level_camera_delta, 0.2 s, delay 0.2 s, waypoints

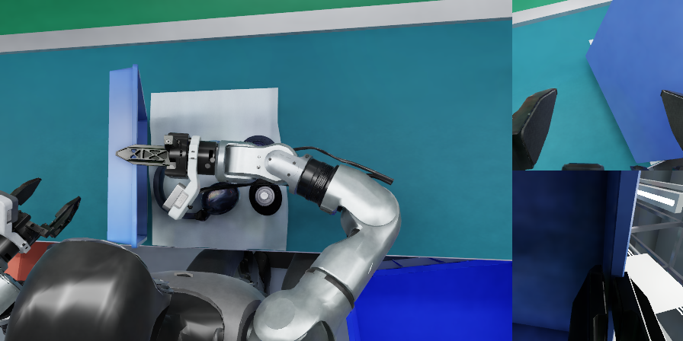R -301 535 78, -97 -24 6, 24 -97 3, 3. L -477 623 25, 33 60 73, 92 -3 -39, 82. Camera 850, -20 98 9, 98 20 0

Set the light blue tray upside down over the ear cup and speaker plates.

R500504499502499503497 L500500500500500500501
